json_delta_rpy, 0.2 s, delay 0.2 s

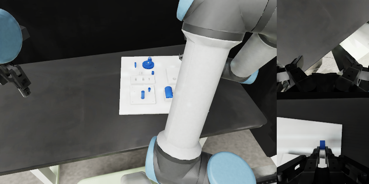R 596 -404 60, 53 -3 -85, -6 -100 0, 11. L 324 251 303, 0 1 -100, -67 -74 -1, 85. Camera -111 2 703, 65 -14 -75, -22 -98 0

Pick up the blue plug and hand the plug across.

{"right": {"position": {"x": -25.2, "y": 57.6, "z": 16.6}, "rotation": {"roll": 0.0, "pitch": 0.2, "yaw": 13.1}, "grip": 0.00}}
